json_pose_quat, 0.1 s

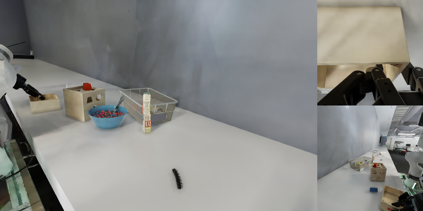R 265 409 47, 70 -9 -71, 13 99 0, 31. Camera 55 -740 356, 68 66 -32, 71 -71 6
{"arm": {"position": [0.265, 0.409, 0.047], "rotation": [0.383, 0.060, 0.922, -0.023], "gripper": 0.031}}

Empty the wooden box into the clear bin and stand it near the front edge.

{"arm": {"position": [0.260, 0.407, 0.062], "rotation": [0.382, 0.062, 0.922, -0.026], "gripper": 0.030}}
